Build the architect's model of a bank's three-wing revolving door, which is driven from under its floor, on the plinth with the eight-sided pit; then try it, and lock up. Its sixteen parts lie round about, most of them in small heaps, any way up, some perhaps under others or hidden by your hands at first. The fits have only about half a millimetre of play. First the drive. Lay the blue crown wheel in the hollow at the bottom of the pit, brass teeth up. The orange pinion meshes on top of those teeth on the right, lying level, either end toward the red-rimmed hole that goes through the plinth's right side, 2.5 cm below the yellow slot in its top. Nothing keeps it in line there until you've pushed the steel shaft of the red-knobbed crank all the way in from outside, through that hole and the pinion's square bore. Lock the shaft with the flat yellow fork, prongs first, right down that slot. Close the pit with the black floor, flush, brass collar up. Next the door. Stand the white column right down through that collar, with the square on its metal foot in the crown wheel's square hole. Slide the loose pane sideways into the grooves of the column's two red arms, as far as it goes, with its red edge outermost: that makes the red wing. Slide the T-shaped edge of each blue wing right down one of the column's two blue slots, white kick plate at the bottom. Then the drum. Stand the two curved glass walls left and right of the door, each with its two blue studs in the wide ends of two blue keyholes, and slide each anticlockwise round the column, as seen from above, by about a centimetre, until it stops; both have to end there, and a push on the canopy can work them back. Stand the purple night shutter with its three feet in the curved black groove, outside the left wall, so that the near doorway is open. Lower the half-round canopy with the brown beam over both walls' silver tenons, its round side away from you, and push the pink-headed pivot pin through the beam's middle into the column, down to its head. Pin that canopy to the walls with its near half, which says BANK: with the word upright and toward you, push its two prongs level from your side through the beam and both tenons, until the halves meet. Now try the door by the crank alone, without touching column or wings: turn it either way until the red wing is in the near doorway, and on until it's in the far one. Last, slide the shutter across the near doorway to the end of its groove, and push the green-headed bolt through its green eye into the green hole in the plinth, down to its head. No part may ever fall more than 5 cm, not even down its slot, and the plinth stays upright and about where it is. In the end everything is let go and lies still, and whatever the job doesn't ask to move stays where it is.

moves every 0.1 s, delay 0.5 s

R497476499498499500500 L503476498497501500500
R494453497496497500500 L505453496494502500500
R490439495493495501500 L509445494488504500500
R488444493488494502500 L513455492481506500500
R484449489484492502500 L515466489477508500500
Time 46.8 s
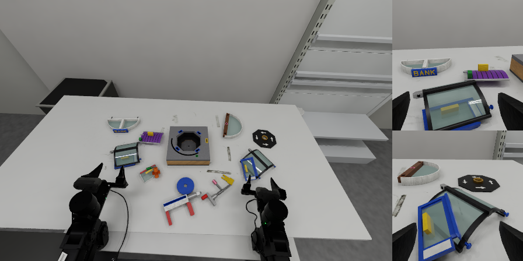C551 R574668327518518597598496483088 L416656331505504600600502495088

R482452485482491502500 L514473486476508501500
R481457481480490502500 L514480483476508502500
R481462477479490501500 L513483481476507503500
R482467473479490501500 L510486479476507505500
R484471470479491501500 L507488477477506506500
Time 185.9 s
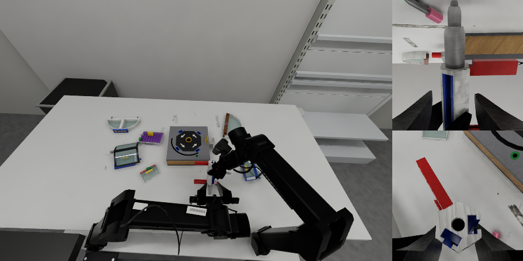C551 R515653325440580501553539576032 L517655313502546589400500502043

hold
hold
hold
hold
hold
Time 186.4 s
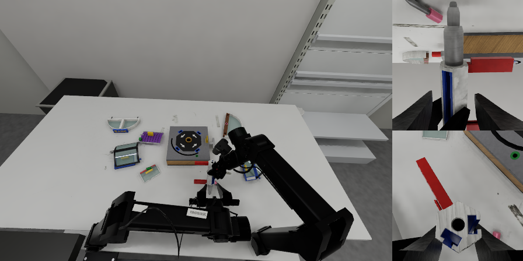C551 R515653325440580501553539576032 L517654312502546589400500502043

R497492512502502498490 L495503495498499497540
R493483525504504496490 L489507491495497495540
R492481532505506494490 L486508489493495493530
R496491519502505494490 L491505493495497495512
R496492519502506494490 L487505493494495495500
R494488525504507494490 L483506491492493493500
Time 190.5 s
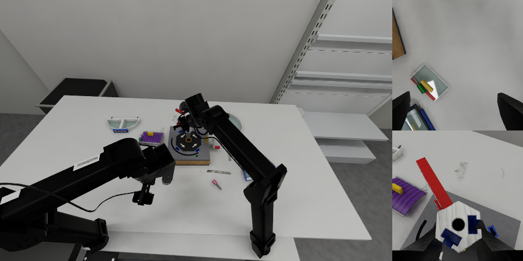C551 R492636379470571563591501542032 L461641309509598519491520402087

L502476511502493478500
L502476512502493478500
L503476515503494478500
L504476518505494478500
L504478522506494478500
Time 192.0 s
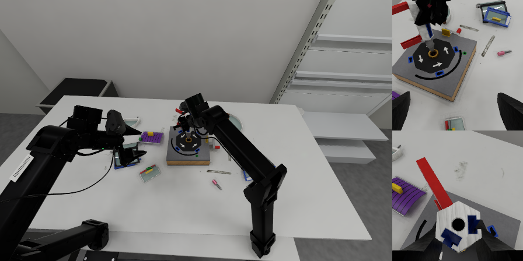C551 R492636379470571563591501542032 L453619337572556540545506411087

L498495509505501494500
L498494507504501495500
L498495506503502495500
L498495505503502496500
L499496505504501496500
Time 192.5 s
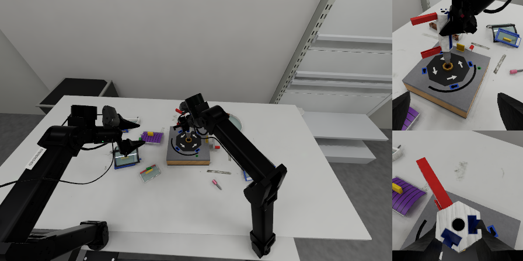C551 R492636379470571563591501542032 L449621346578544544549501413087

L499495505504501496500
L500494503504501497500
L501493500503502498500
L501493499503502498500
L501494499503502498500
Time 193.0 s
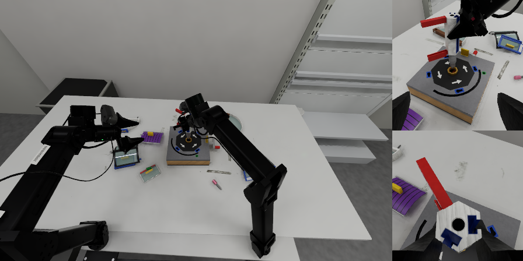C551 R492636379470571563591501542032 L447622349580540545549499413087

L502494498503502499500
L502494499503502499500
L501495499
L501497499
hold
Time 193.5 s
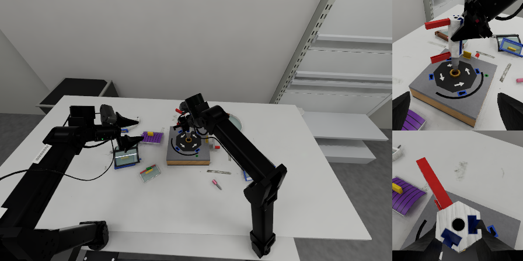C551 R492636379470571563591501542032 L447622350581538545549499413087

hold
hold
hold
R500502500
R500504500
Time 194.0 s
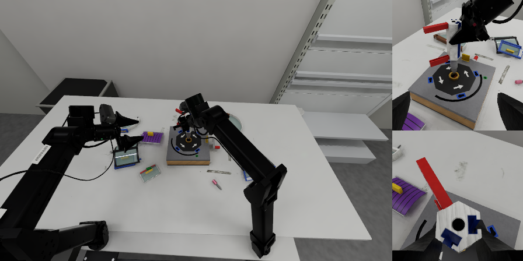C551 R492636379470571563591501542032 L447621350582536545548500412087

R500504501
R500504501
R500505501
R500507501
R500506501
R500505500
R501505499499500500490
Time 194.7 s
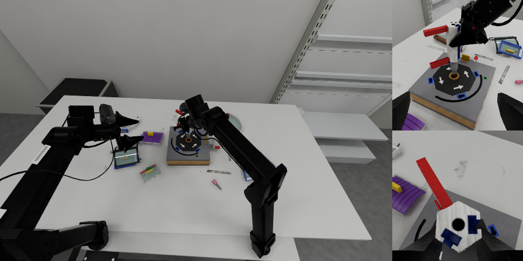C551 R492637379470572563591501542032 L447621350582536545548501412087

R501506500
R501507500
R500506500
R500505500
R500506500
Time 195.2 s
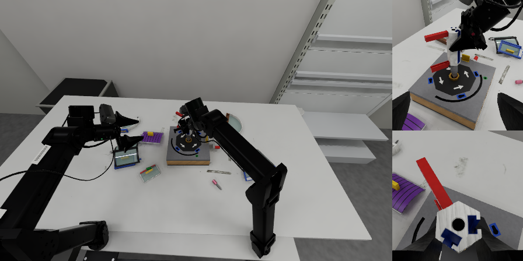C551 R492641378470572563591501542032 L447621350582536545548501412087

R500506500
R500506500
R500506500
R500507499
R500508499
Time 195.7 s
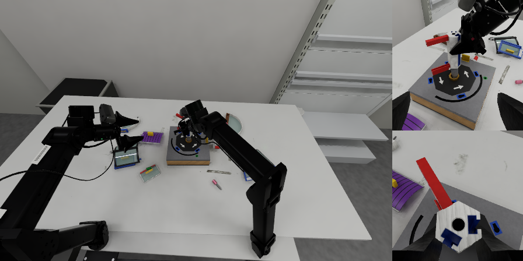C551 R492644378470572563591501542032 L447621350582536545548501412087

R501509499
R500508499
R500508499
R501509499
R501508499
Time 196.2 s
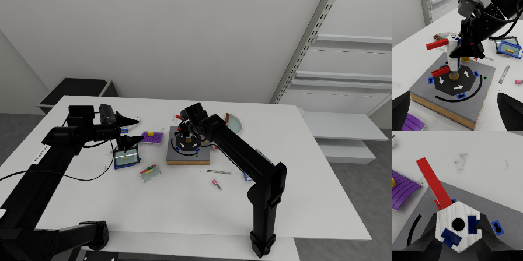C551 R492646379470571563591501542032 L447621350582536545548500412087

R501507499
R501508499
R501508499
R501508499
R501509498
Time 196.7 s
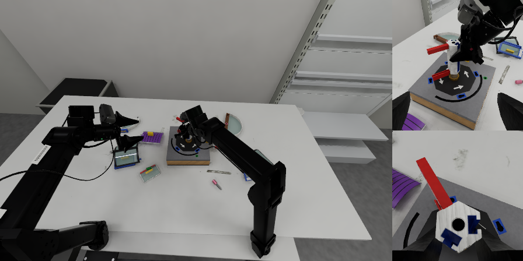C551 R492650379470572563591500542032 L447621350582536545548500412087

R501508498
R501508497497500499490
R502509496496500498490
R502508496496500498490
R503510494495499498490
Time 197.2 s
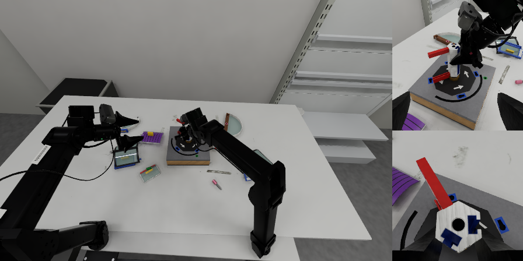C551 R492653379470571563591501542032 L447621350582536545548500412087

R503513493495499497490
R504513493495499497490
R505516492494499497490
R505518491493499496490
R505516492494499496490
R506518490493499496490
R506520489492499495490
R506519489492499495490
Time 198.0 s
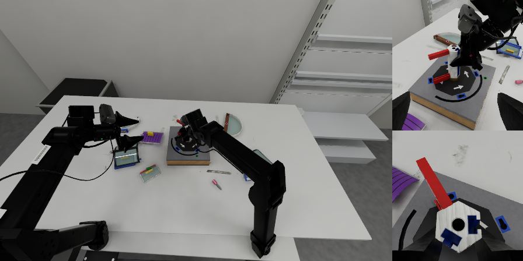C551 R492654379470571563591501542032 L447621350582536545548500412087

R507518489492499495490
R506519489492499495490
R500500500500500500490
hold
R500502499
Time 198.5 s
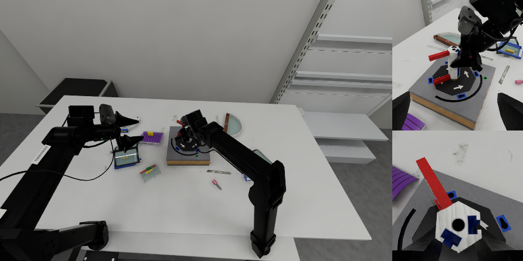C551 R492655379470572563591501542032 L447621350582536545548500412087

R500503499
R500503498499500500516 L506514502494498505460
R500502499499500500516 L513527503487496510460
R503495492499499500513 L513536501484494514460
R506488485 L511537499484493516461
R514481481499498500540 L508532497487494516473
R520480480498496501540 L505529496489495515489
R521483483497495501526 L503523495491496513500
R525486486498492502507 L503521495492496513500
R529489487499489503500 L502521494493496513500
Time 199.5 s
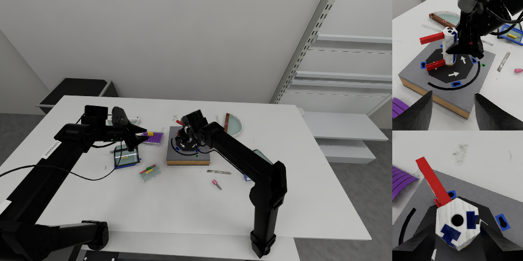C551 R493652377470571564591501542046 L454631350573555540551494414027

R532488488499488504500 L501521493493497513500
R529486486501486505500 L500521492493497515500
R528486483503485506500 L500521491494498516500
R524488485503487505500 L498518492495498515500
R522486484505487506500 L497516492496498516500
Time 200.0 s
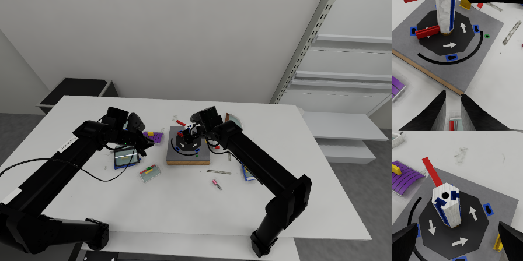C551 R504642370462569561587506548087 L457642347558574534556495417016

R523486480507486506500 L497517491497498517500
R519488483506488505500 L496514492497499514500
R517486482508488505500 L495513492498499516500
R520486478510487506500 L495513491499500518500
R515488482508490505500 L495510493499500515500
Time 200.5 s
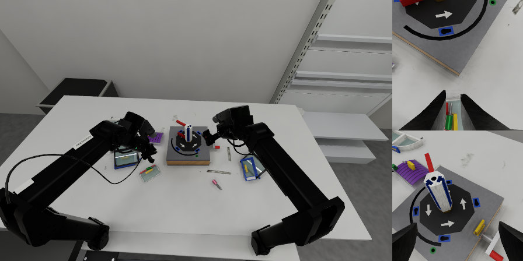C551 R518634364445562556577511563087 L458651343539588528557501418016

R511488482509490505500 L493508494500500515500
R512489481510491505500 L493508494501501515500
R512488481510491505500 L494507494501501514500
R505492488506494503500 L493507495502501517500
R500499494502496501500 L492508494503502520500
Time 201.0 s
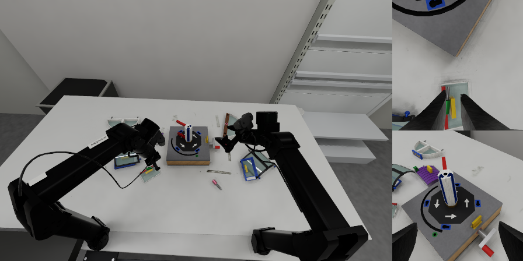C551 R528626355431549554565508576087 L458657339517595525553512416016

R499501497 L491510497503502516500
R499501498 L491510501503501511500
R500501498 L494509503503500507500
R500501498 L496508504502500505500
R499502498 L496507504502500504500
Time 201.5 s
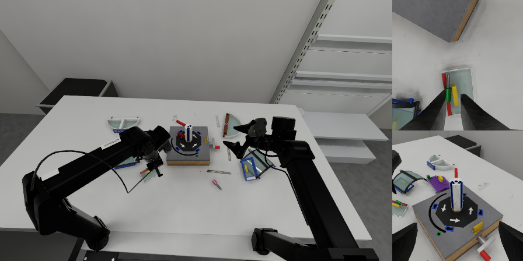C551 R533623350425539553558502581087 L457661336495596527545527414016

L496507504502500504500
L496506503502501505500
L497505503502501504500
L497502502501500503500
L498500502
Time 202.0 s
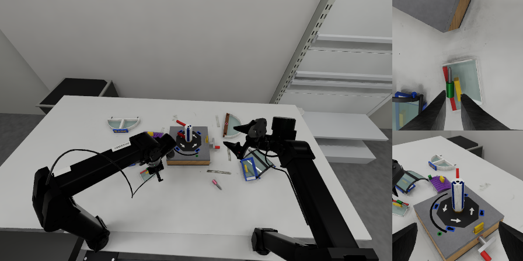C551 R533623349424539552557502582087 L455665336486594530540533415016

L498500501
L497500501
L497500501
L498500500
hold
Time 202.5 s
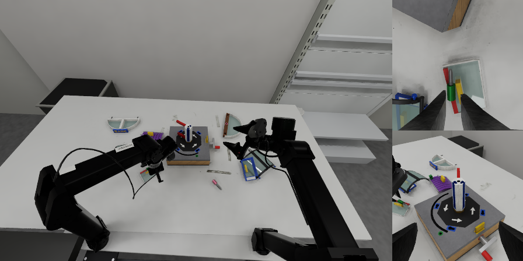C551 R532623349424539552557502582087 L454667336483594531538535415016

hold
hold
L500506502499497506500
L499513505498495513500
L498516505498493516500
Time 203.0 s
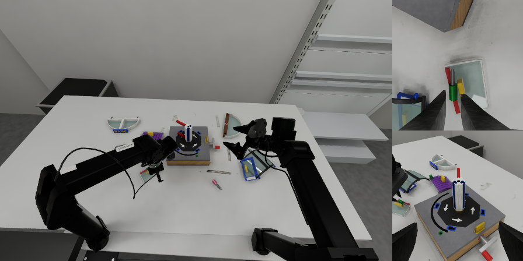C551 R532623349424539552557502582087 L454667337482593532538536415016

L497515505499492517500
L495514505499493512500
L493514504499495508500
L493510503500497503500
L493508503
L495506503
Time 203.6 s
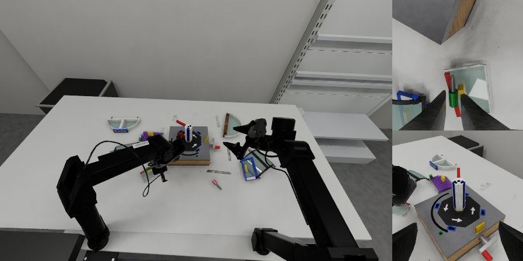C551 R532623349424539552557502582087 L455673339463589528536541416016

L497505503
L498504503
L497503502
L498502502501500501484
L499501501500500501484
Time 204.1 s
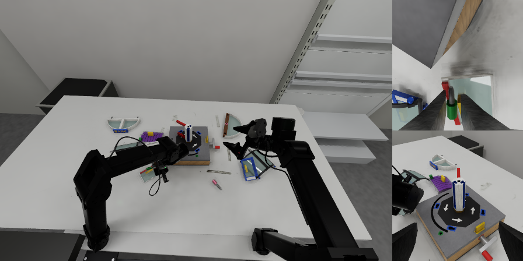C551 R532623349424539552557502582087 L452678340456586525538543418016

hold
hold
hold
L499493500
L499486500
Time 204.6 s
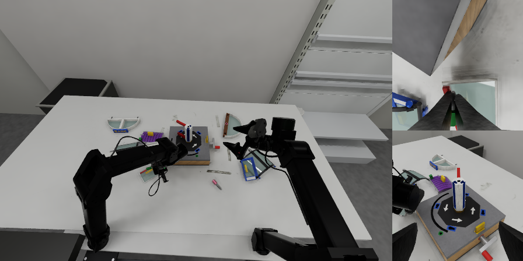C551 R532623349424539552557502582087 L451679341456586525537543418005

L499473500
L498463499
L498474498
L497491497
L498500498
hold
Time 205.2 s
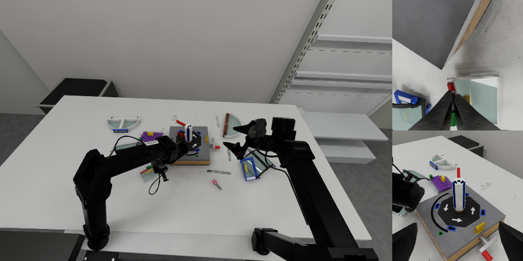C551 R532623349424539552557502582087 L452675341456586525537543418005

hold
hold
L505503486498500496496
L510507472495500493496
L515508466494500490496
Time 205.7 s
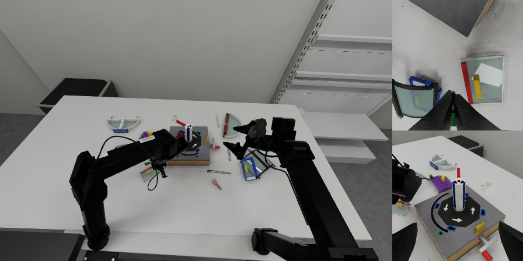C551 R532623349424539552557502582087 L451668341456586525537543418005

L515512467494499489496
L512515470494499490496
L511515474495499492496
L508508485498499495496
L506510492499499496496
L504513496499499497496
L504514495499499497496
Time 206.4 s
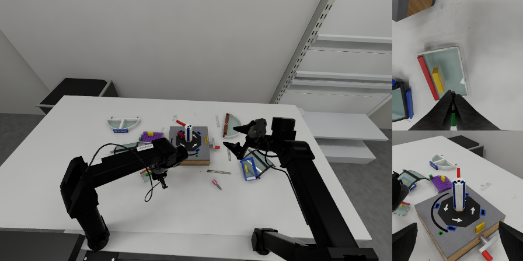C551 R532623349424539552557502582087 L455673327465592517540531414005

L504508497500499497496
L504507499
L503507500
L503508500
L503508500
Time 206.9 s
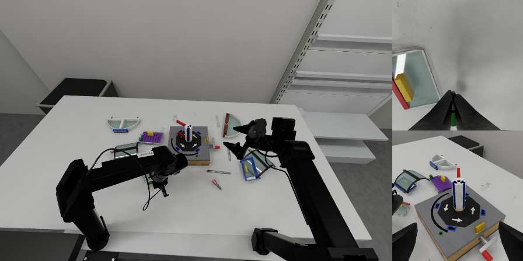C551 R532623349424539552557502582087 L456679322468594513541526413005

L503508500
L503507500
L502506500
L502503500
L502501500
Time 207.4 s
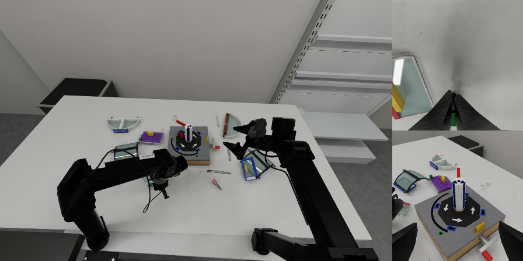C551 R532623349424539552557502582087 L457682321469594514542526413005

L502501499
L502501499
L502500500
hold
hold
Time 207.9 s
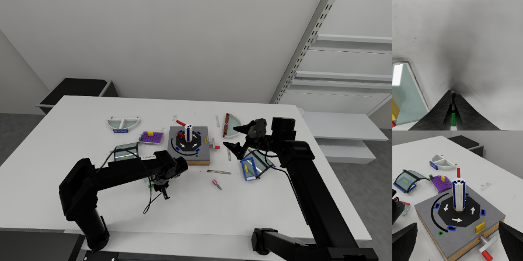C551 R532623349424539552557502582087 L457684321469594514542526413005

hold
hold
L500500500500500500516
L500500500500500500516
L500500500500500500512
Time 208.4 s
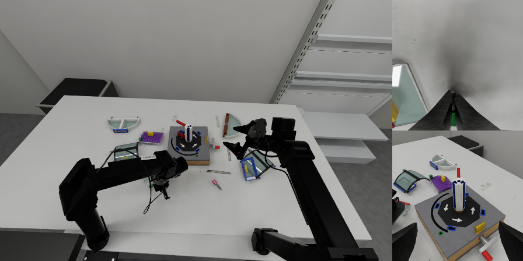C551 R532623349424539552557502582087 L457684321470595513542526413005

hold
hold
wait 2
L504490498
L507480497
L506463499502499499514
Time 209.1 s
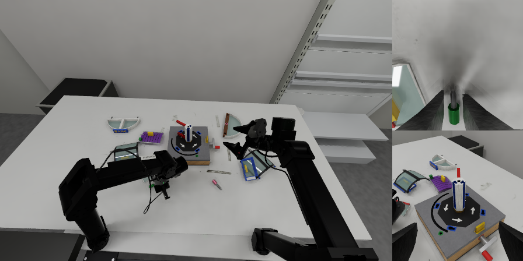C551 R532623349424539552557502582087 L457684322470594514542526413019

L503451501503498498514
L488453511508495495507
L474462519512493493500
L475484519510495495500
L486501514507499498500
L493509511504501499500
L494505510504500499500
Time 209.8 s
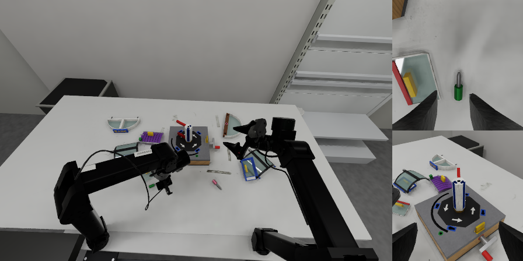C551 R532623349424539552557502582087 L460667323476596517547527416033

L495503509504500499500
L496503508503500500500
L496503508
L495503508503500500500
L495503507503500500500
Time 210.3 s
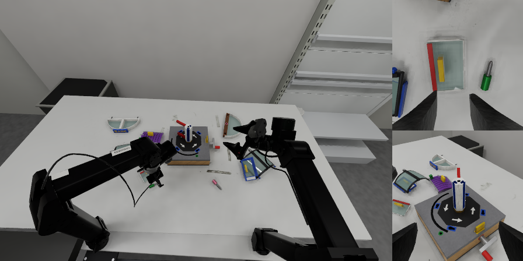C551 R532623349424539552557502582087 L452666328480595524554531422033

L497500506503501500500
L499498504
L499498503
L499498503
L499498503
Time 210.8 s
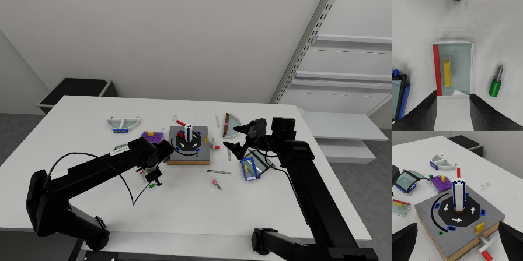C551 R532623349424539552557502582087 L450668330481595526555532423033

L499498503
L500498503
L500499502
hold
hold
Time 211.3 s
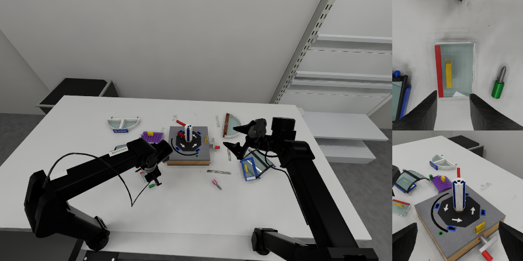C551 R532623349424539552557502582087 L449668331481595527554533423033

hold
L497512503
L495524507
L496525508
L498519508
L499513506
L500510504
